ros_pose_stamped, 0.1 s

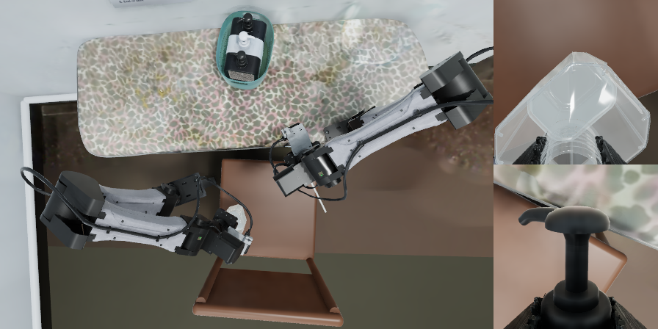R -20 -107 63, 17 3 -99, 11 -99 -1, 31. L -156 163 21, -20 -18 -96, -69 72 1, 25. Camera -6 0 849, 2 6 -100, -34 -94 -6
right_pose: {position: {x: -0.0203, y: -0.1069, z: 0.0625}, orientation: {x: -0.995, y: -0.053, z: -0.084, w: 0.011}}
right_gripper: {position: 0.0312}
left_pose: {position: {x: -0.1562, y: 0.1633, z: 0.0210}, orientation: {x: 0.369, y: -0.919, z: 0.046, w: 0.130}}
left_gripper: {position: 0.0246}

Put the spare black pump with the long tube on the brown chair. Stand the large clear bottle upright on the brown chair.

right_pose: {position: {x: -0.0703, y: -0.0544, z: 0.0311}, orientation: {x: -0.967, y: -0.233, z: -0.085, w: 0.064}}
right_gripper: {position: 0.0000}
left_pose: {position: {x: -0.1871, y: 0.1533, z: -0.0065}, orientation: {x: 0.338, y: -0.922, z: 0.057, w: 0.182}}
left_gripper: {position: 0.0000}
